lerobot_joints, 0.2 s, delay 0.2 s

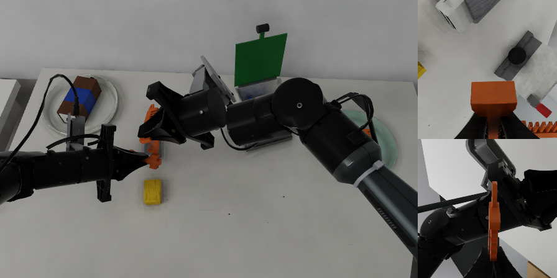R joints 33 118 -108 59 58 14, 349 146 253, -5 86 -51, -5 -52 -85, 4. L joints 3 100 -47 -85 48 5, 372 189 107, 46 -70 -55, 72 -8 69, 11. Camera 89 31 688, 50 4 -86, 7 -100 0
{"right_j1.pos": 32.7, "right_j2.pos": 117.8, "right_j3.pos": -107.7, "right_j4.pos": 58.6, "right_j5.pos": 58.2, "right_j6.pos": 14.2, "right_grip.pos": 4, "left_j1.pos": 3.4, "left_j2.pos": 99.9, "left_j3.pos": -47.0, "left_j4.pos": -84.6, "left_j5.pos": 48.0, "left_j6.pos": 5.1, "left_grip.pos": 12}

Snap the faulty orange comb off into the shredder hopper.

{"right_j1.pos": 25.8, "right_j2.pos": 118.7, "right_j3.pos": -119.1, "right_j4.pos": 37.1, "right_j5.pos": 58.4, "right_j6.pos": 36.9, "right_grip.pos": 0, "left_j1.pos": 0.9, "left_j2.pos": 92.2, "left_j3.pos": -38.4, "left_j4.pos": -87.0, "left_j5.pos": 40.6, "left_j6.pos": 25.6, "left_grip.pos": 0}
